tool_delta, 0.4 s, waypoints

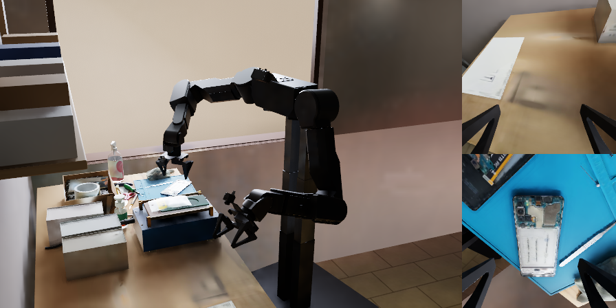R -236 783 1887, 0 100 -1, -93 1 37, 99. L -18 740 1276, -66 51 -56, -56 17 81, 99. Base. Camera 853, 0 34 94, 100 0 0

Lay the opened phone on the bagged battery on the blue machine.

R495503509500499501500 L500500500500500500500 B500500500
